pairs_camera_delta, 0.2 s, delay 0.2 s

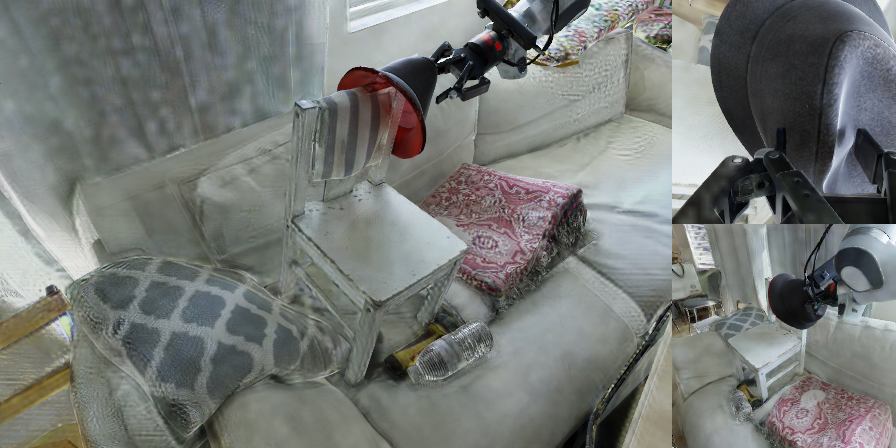R 196 -277 853, -82 58 -6, -56 -75 35, 54. Camera 865, -5 -73 -68

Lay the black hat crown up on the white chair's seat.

position x=+1 y=-2 z=-1 rotation rx=-0.1 ry=-0.2 rz=+0.1 grip=+1
